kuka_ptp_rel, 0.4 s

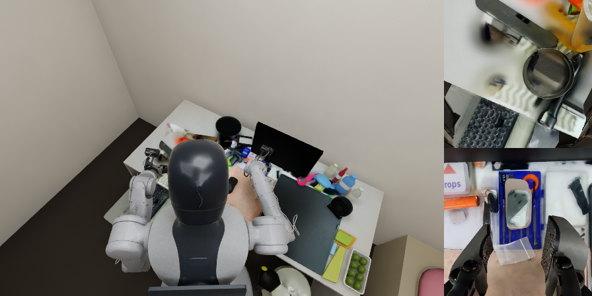R joints -69 -65 74 -100 -81 51 70, 496 -353 114, 55 -38 -75, -56 -83 1, 47. L joints 89 -84 -92 -126 79 -7 -64, 458 241 216, 80 -12 -58, -16 -99 -2, 121. Camera -194 -49 1342, 55 -4 -83, -3 -100 2

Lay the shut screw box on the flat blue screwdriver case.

R: PTP_REL {A1 -0.16, A2 -0.60, A3 0.62, A4 0.00, A5 -0.46, A6 -0.59, A7 0.12}
R: GRIP(46.7)
